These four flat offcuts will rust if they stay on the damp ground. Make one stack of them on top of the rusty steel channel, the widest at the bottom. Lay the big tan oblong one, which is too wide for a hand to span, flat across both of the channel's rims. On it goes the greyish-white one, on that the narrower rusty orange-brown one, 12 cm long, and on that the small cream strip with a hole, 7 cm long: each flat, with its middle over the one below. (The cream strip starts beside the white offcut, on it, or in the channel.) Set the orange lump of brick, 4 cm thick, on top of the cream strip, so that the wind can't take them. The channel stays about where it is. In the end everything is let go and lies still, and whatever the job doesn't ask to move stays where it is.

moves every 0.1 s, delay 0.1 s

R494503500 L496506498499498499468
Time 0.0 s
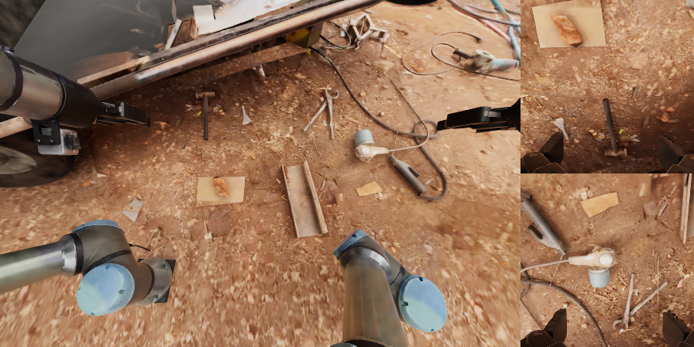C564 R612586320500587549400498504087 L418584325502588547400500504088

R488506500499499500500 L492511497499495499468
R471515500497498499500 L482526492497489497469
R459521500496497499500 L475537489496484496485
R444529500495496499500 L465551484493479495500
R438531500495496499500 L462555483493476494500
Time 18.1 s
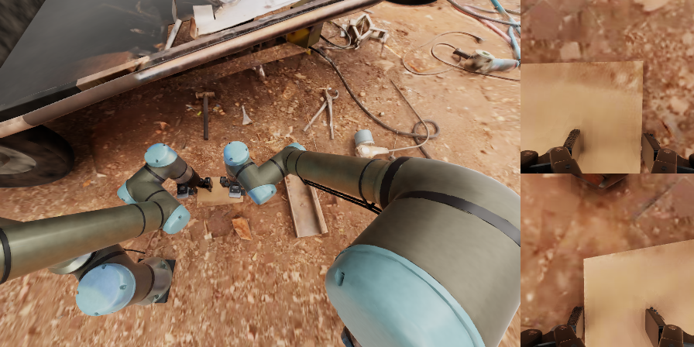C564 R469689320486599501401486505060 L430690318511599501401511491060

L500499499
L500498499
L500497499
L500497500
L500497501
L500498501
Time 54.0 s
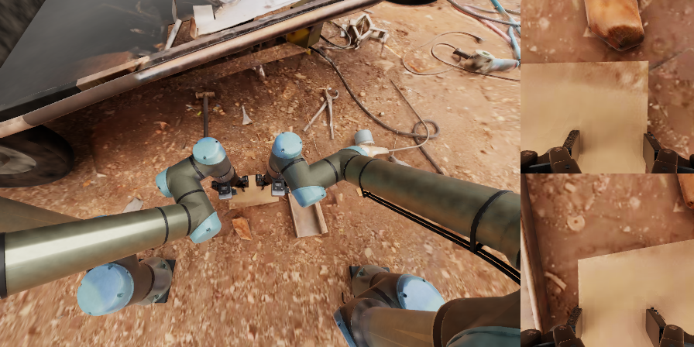C564 R505676316487599500401487500061 L469677314509600500401509487061

R503498500 L512497500
R504497499 L514496500
R504497499 L514497499
R506497499500499501500 L515497499
R507498499 L516497499
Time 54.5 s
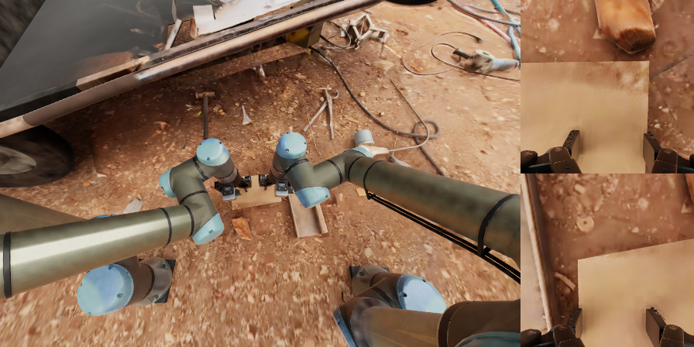C564 R509676316487599500401487500061 L472677313509600501401509486061

R509498499 L518496499
R509498498501499502500 L519496499
R510498499 L520496499
R511498499 L520497499500499499500
R512498499500499501500 L521497498
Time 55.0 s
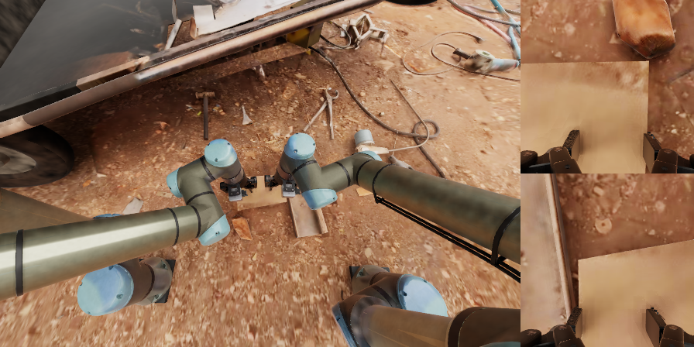C564 R514676315487599500401487499061 L478677312509600501401509486061

R512497498 L521497498
R512498498 L521497498
R512498498 L521497498
R512498498500499501500 L521497498
R512498498 L521496498501499498500
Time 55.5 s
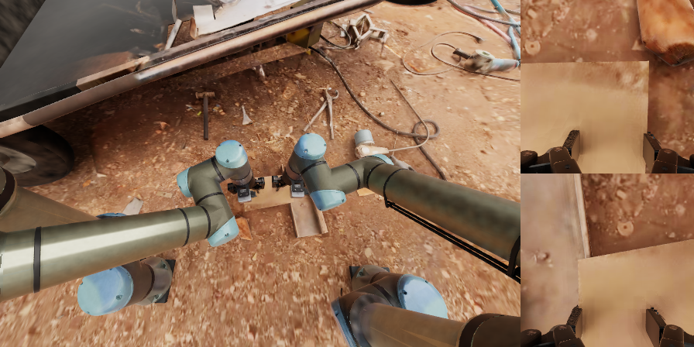C564 R521676315487599500401487498061 L485677311509600501402509485061

R512498499 L521496498
R512499498500499502500 L521497498
R512498498 L522497499
R512498498 L522497499
R512498498500499501500 L521496498500500499500
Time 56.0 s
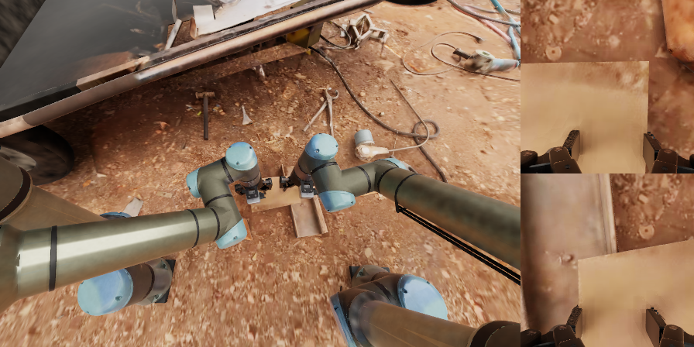C564 R528676314487599499401487497061 L492677311509600502402509483061

R512499498 L521496498
R512499498 L521497498
R512499498 L521497498500499498500
R512499498500499501500 L521497497
R512499498 L521496497
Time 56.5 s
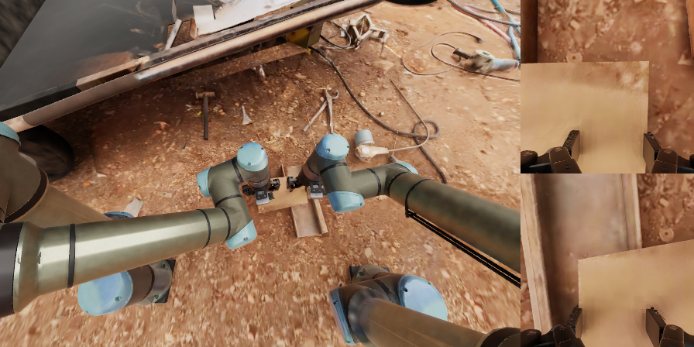C564 R535676314487599499401487496061 L499677310509600501402509482061

R513499498 L522496498
R513499497500499501500 L522496498
R513499498 L521497498500499499500
R512499497 L521497497
R512499498500499501500 L521497498
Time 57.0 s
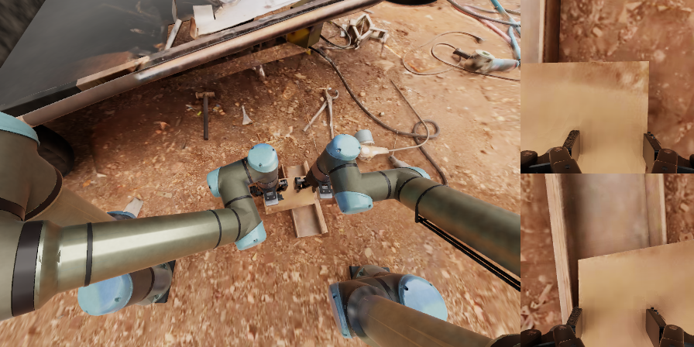C564 R542676313487599499401487495061 L506677309509600501402509481061

R512499497 L520497498
R507499498 L515497499
R506499498 L514497498
R506499498 L514497498
R507499498 L515497498
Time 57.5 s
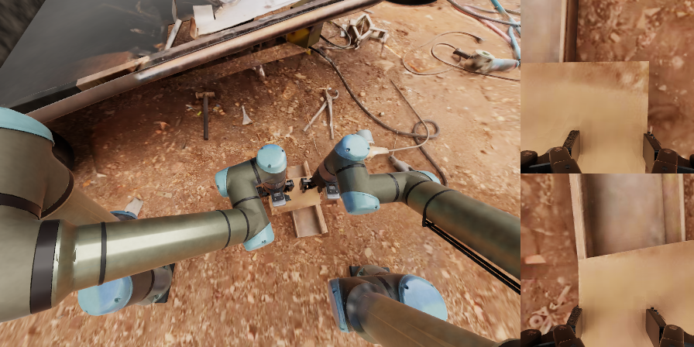C564 R547676312487599499401487495061 L511677308509600501402509481061

R506499498500499501500 L514497498501499499500
R505500499 L514497498
R506500498 L514497498
R504500498 L512497499
R504500498 L512497499
